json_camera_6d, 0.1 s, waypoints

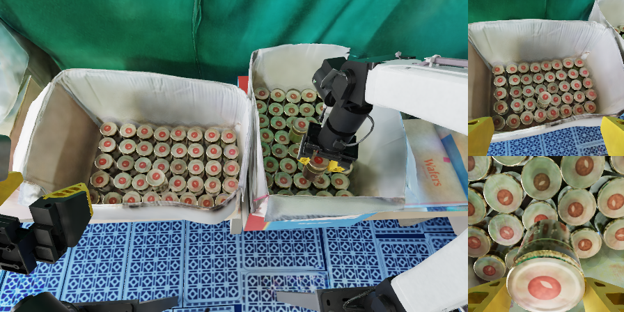R 193 15 580, -5 55 83, 95 28 -13, 48. L -226 36 303, 14 -46 88, 99 16 -7, 80. Camera 888, 3 -46 -89
{"right": {"position": [0.193, 0.015, 0.580], "rotation": [0.303, -0.787, 0.538, 0.952, 0.278, -0.129], "gripper": 0.048}, "left": {"position": [-0.226, 0.036, 0.303], "rotation": [0.105, -0.874, -0.474, 0.985, 0.157, -0.071], "gripper": 0.080}}

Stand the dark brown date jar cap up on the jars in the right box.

{"right": {"position": [0.192, 0.007, 0.577], "rotation": [0.295, -0.803, 0.517, 0.954, 0.278, -0.112], "gripper": 0.042}, "left": {"position": [-0.241, 0.033, 0.285], "rotation": [0.113, -0.864, -0.491, 0.983, 0.169, -0.071], "gripper": 0.080}}
